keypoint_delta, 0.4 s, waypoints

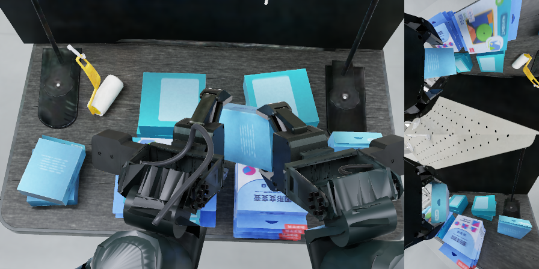R 93 673 308, -35 69 63, 8 69 -72, 85. L 34 670 321, 39 66 65, 4 -71 70, 106. Camera 907, 0 91 42, 100 0 0

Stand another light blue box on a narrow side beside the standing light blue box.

R578490509474545455549508492 L422522490539508481435513512
